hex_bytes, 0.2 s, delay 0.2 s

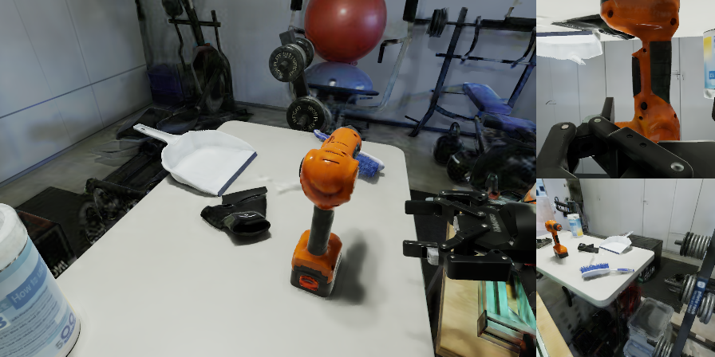R 196 278 309, -89 28 36, -38 -1 -92, 88. Camera 437, 2 55 83, 100 -4 0

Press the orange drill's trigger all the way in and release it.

7FE8018048048007F600D
